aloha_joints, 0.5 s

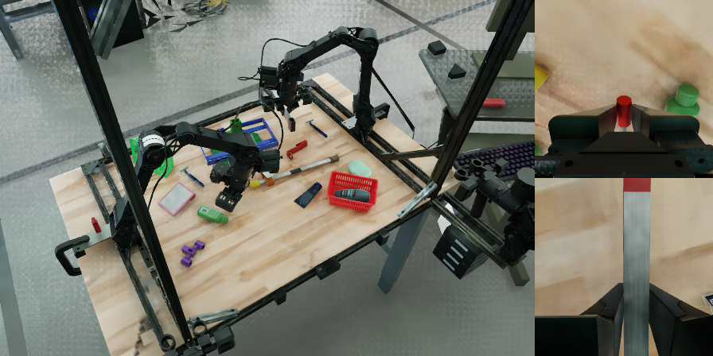R joints -37 96 61 -50 11 67, 207 -240 59, 19 -5 -98, -26 -97 0, 14. L joints -11 120 86 -68 -10 -137, -40 119 40, 21 14 -97, -57 82 -1, 15. Camera -791 462 1036, 57 -36 -74, -53 -85 0
[-0.196, 2.087, 1.495, -1.185, -0.174, -2.399, 0.18, -0.645, 1.681, 1.059, -0.877, 0.188, 1.170, 0.17]

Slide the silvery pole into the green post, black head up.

[-0.202, 2.128, 1.487, -1.147, -0.165, -2.475, 0.00, -0.645, 1.681, 1.059, -0.877, 0.188, 1.170, 0.00]
